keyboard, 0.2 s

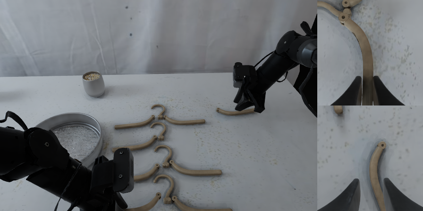R 249 427 520, -32 93 17, 10 -14 99, 28. L -79 434 195, 46 89 5, 11 0 -99, 11. Camera 485, 0 64 77, 100 1 0

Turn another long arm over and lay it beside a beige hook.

L> x11
